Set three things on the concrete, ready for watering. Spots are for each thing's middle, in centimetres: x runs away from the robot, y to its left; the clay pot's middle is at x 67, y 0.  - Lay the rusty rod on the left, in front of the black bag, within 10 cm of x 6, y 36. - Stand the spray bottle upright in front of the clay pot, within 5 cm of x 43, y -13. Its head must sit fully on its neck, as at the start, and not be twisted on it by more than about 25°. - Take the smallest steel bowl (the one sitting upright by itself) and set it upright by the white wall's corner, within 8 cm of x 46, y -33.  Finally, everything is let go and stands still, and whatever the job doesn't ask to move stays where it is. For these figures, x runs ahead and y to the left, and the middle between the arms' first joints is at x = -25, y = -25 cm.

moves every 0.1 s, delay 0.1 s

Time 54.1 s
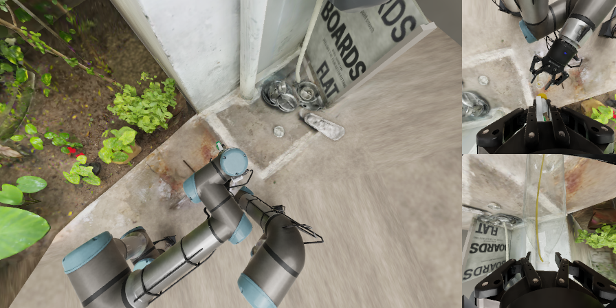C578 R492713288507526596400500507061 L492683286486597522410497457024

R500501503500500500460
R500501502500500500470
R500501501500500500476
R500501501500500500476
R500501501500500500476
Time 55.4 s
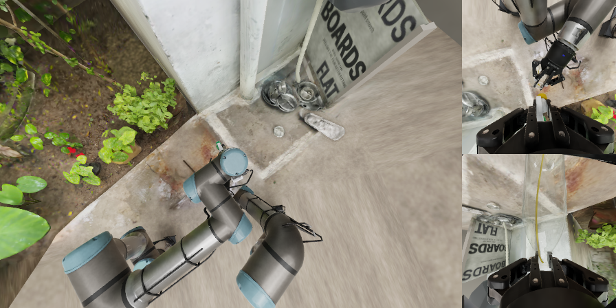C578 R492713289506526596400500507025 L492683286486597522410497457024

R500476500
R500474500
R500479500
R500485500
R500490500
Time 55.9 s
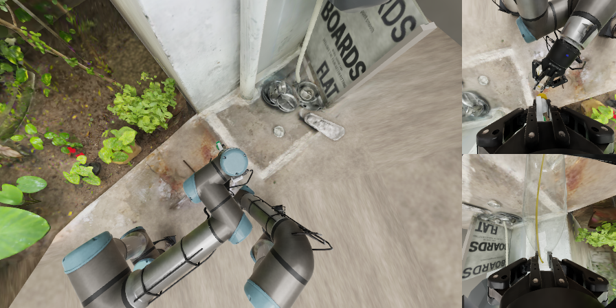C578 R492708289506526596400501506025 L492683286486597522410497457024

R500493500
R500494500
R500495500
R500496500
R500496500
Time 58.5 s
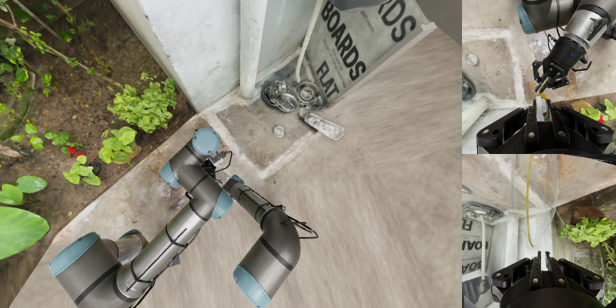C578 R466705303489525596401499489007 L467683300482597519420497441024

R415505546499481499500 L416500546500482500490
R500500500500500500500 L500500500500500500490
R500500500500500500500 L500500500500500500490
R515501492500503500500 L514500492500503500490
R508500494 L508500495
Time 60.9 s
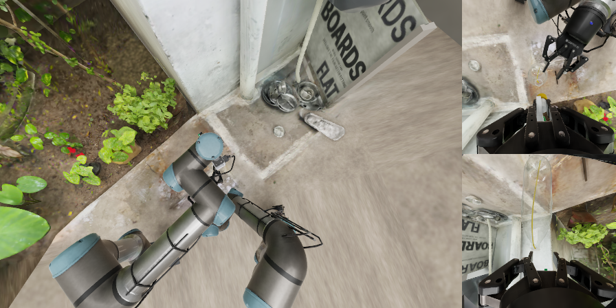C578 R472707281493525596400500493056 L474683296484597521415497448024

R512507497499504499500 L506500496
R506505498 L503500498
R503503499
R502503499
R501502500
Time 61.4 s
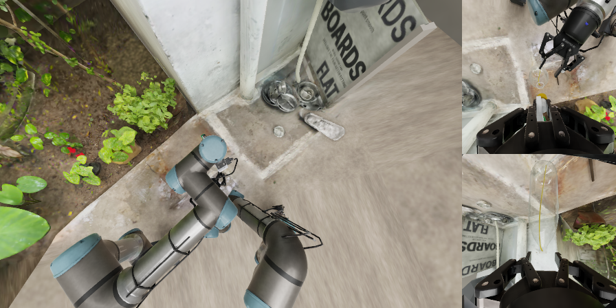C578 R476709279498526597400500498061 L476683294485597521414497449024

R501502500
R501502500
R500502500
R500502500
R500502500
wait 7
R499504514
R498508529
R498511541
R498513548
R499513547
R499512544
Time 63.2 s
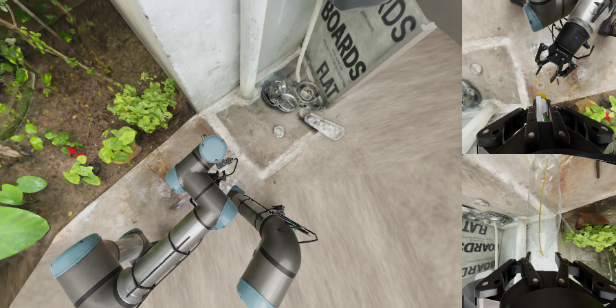C578 R476712288499527596400500498061 L476683294485597521414497449024

R500508533501500500460
R500505522501500500460
R500503512501500500460
R500501506
R499500503500500500460
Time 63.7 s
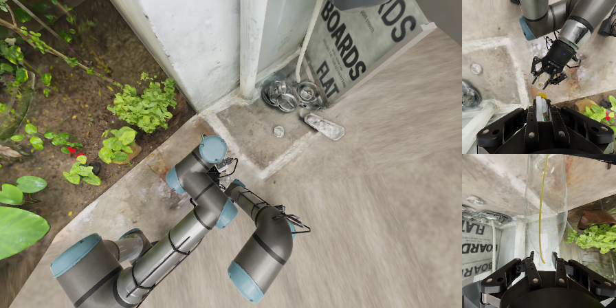C578 R476714297498526597400500498039 L476683294485597521414497449024

R500500502500500500470
R500501501500500500474
R500501501500500500475
R500501500500500500476
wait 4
R500498500
R500494500
R500488500
R500482500
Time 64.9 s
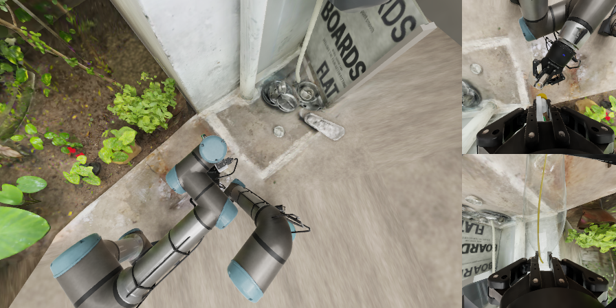C578 R476714297498526597400500498024 L476683294485597521414497449024

R500477500
R500473501
R500477501
R500483501
R500488501
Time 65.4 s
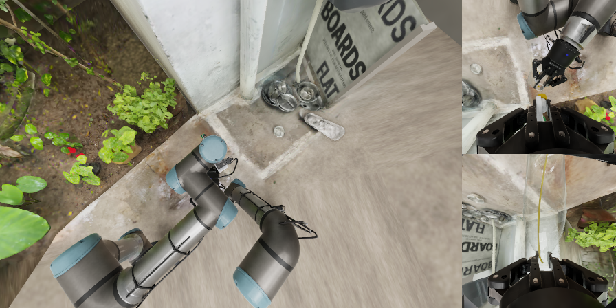C578 R476709297498527596400501498024 L476683294485597521414497449024

R500491501
R500492500
R500493500
R500494500
R500495500
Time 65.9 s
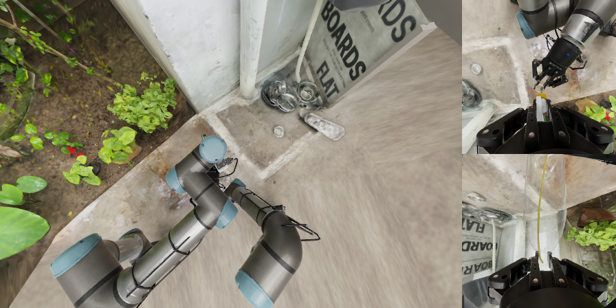C578 R476708297498527596400501498024 L476683294485597521414497449024

R499496500
R499496500
R499496500
R500497500
R500497500
R500497500
R500497500
R500497500
R500497500
R500498500
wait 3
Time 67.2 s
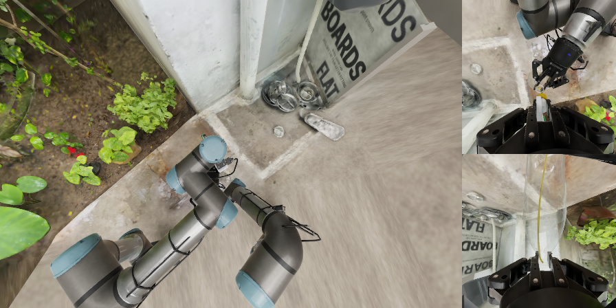C578 R476706297498526597400500498024 L476683294485597521414497449024

hold
R494501504500499499490 L494500504500499500490
R487500507500497499490 L487500508500497500490
R474501514499493499490 L474500515500494500490
R463502520499490499490 L464500521500492500490
R448502529499486500490 L449500529500488500490
R436502535499483500490 L438500536500485500490
R426502541500480500490 L428499541500483500490
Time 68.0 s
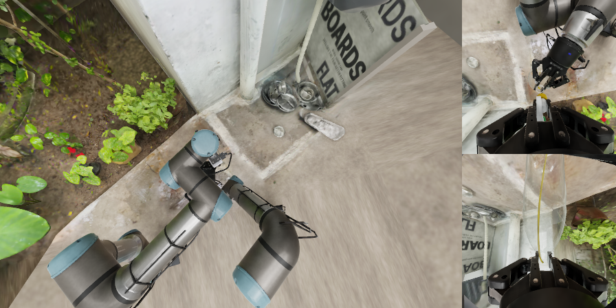C578 R468706302491526596400500491024 L468683299483597520417497444024

R419501544500478500490 L421499545500481500490
R416501547500476500490 L417499547500481500490
R414501547500476500490 L414499548500480500490
R413502548500476500490 L413499548500480500490
R413502548500476500490 L413499548500480500490
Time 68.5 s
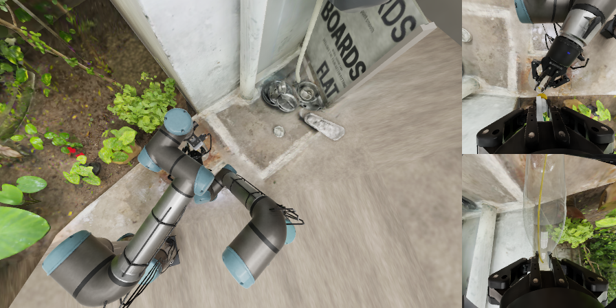C578 R446706313472526592404500471024 L448683311480597517428497431024

R418502545500477500490 L418499545500481500490
R423503542500479499490 L423499542500482500490
R436506535500482499490 L436499535500485500490
R447509529500485499490 L447499529500488500490
R464513520499490500490 L463500520500492500490
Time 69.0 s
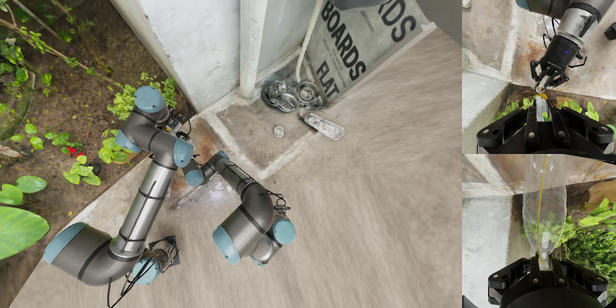C578 R420706327450526582415500448024 L421682325477597512444497417024

R477515513499493500490 L476500513500495500490
R487517507499496500490 L486500507500497500490
R493517504 L493500504
R497516502 L496500502
R498515502 L498500501
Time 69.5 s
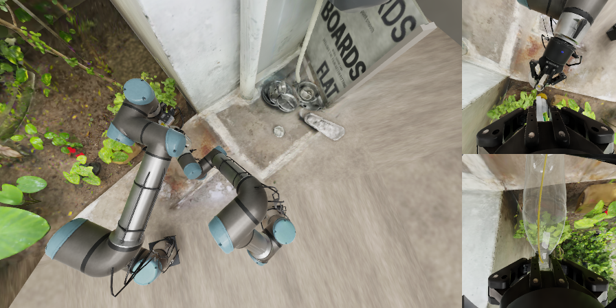C578 R412710331444526578419500442024 L414682329476597511449497414024

R499512501500500500527
R500509501500500500527
R500505501500500500527
R500503501500500500527
R500506500499500499519
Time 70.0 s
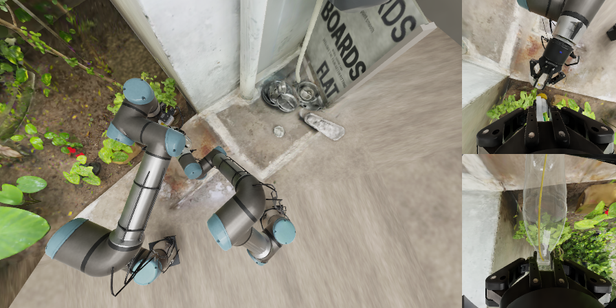C578 R412712331443525578419500442032 L414683329476597511449497414024

R500507500
R500507500
R500507500
R500507500
R500506500
R500506500
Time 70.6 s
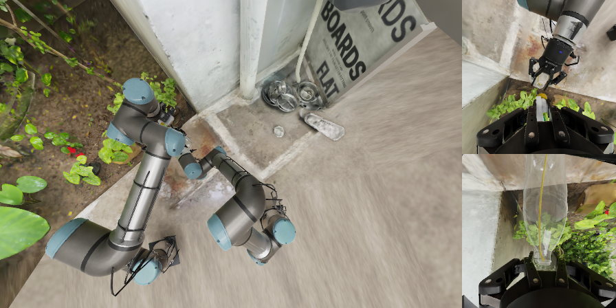C578 R412712331444526579419500442051 L414682329476597511449497414024

R500505500
R500504500
R508499489
R515495479
R524490467
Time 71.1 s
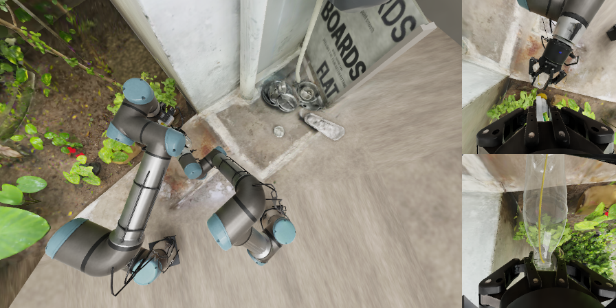C578 R412713331444527578419500442051 L414682329476597511449497414024

R530484458
R529484459
R527485462
R519488472
R512492482
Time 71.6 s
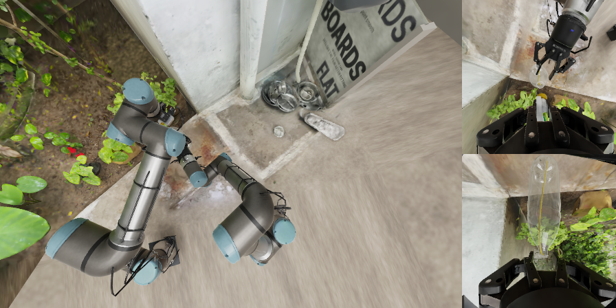C578 R420710320444527578419501441051 L414682329476597511449497414024

R507494490
R504496495
R502497497
R501497498
R501497499
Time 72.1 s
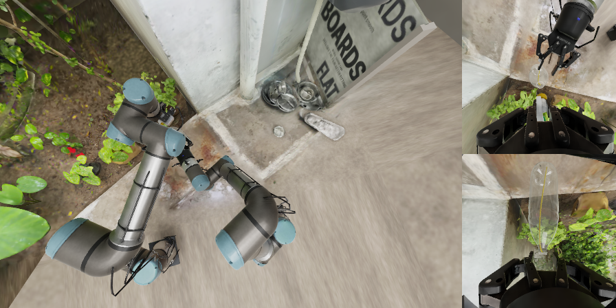C578 R423709317444527578419501441051 L414682329476597511449497414024

R500497499
R500497499
R500498499
R500498499
R500498499
R500498500
R500498500
R500498500
R500498500
L504510497504500506490
L508520494507500512490
L513530491512500519490
L516537489515500523490
L516537489515500523490
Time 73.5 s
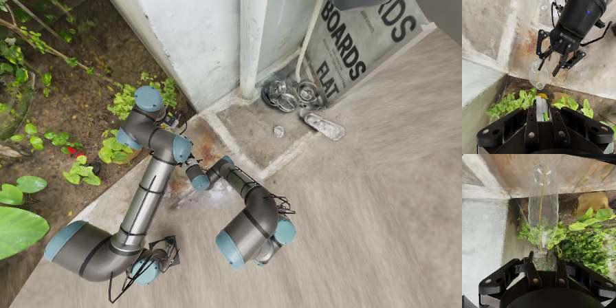C578 R423709317444527578419500442051 L415687328468594515449496414024

L515534489514500522490
L511527492510500516490
L506520496507500510490
L502514499504500505490
L498509501502500502490
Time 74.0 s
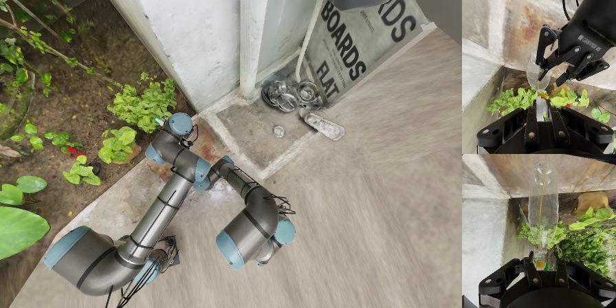C578 R423708317444527578419500442051 L419697326450583525450496413024

L495505503500500499490
L493503505499500497490
L491503505496500492490
L491503506494500489490
L491505506491500485490
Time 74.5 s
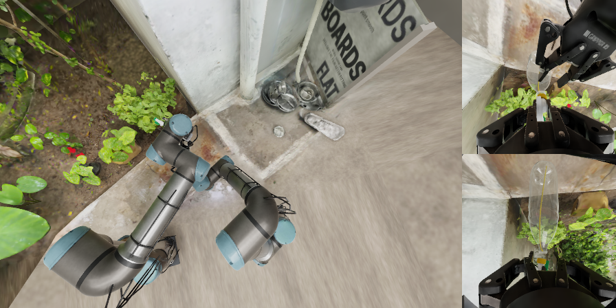C578 R423708317444527578419500442051 L418699326451583526450497413024

L492506506490500482490
L493507505489500482490
L493508504489500482490
L495508503491500485490
L496507502493500489490
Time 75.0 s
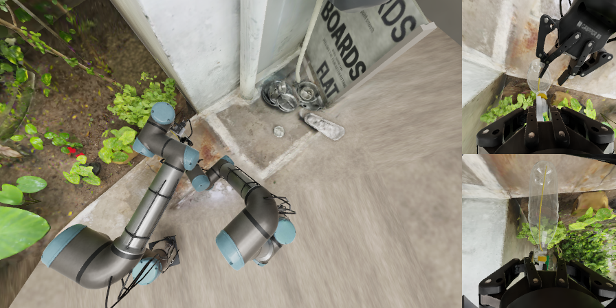C578 R423708317444527578419500442051 L415700328467593516449497414024

L498504501495500492490
L499502501497500495490
L499501500498500498490
hold
hold
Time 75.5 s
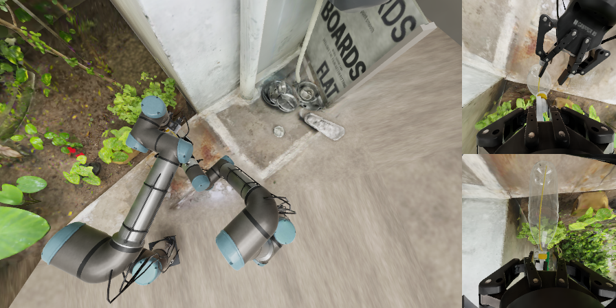C578 R423708317444527578419500442051 L414702328474596512449497414024

hold
hold
R500500500 L500500500500500499526
R500499500 L500501501500500499526
R513501491 L507496496500500499526
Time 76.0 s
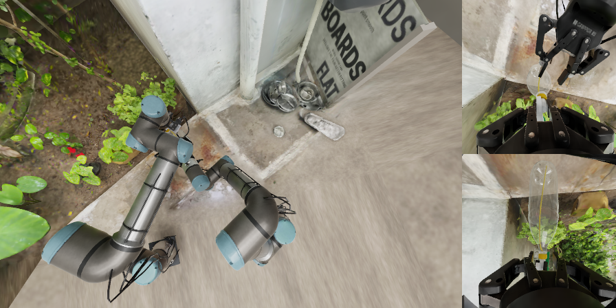C578 R423708317444527578419500442051 L414702328474596511449496414024

R527503482498500499500 L515492492500500500526
R552511482495501497500 L527486484500500500521
R574518485491501496500 L537480477500500500507
R590526496487502494500 L539495468500502498500
R600533506483502493500 L538511462499503497500
